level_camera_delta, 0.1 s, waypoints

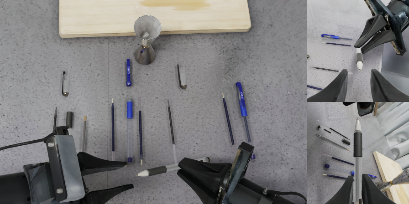R 85 608 87, -82 28 50, 16 -72 68, 10. L -13 567 70, 88 42 22, 26 -2 -97, 25. Camera 718, 5 95 30, 100 -6 0

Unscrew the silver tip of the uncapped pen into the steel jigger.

R500500500501500499490 L518510503501499500501
